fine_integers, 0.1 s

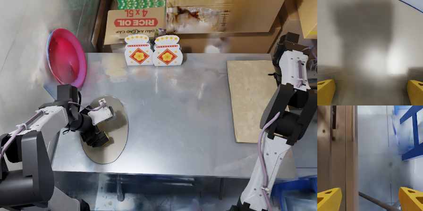R 477 -489 15, -2 -49 -87, -100 2 1, 61. L 312 216 19, 19 -32 -93, -87 -50 -1, 78. Camera -12 -27 825, 46 4 -89, 1 -100 -4
47736,-48858,1486,19158,-19395,4910,6130,31182,21567,1857,25202,-14612,4949,7768

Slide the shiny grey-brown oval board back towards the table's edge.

47733,-48857,1509,19163,-19399,4936,6126,31070,21843,1873,25632,-14493,4877,7869
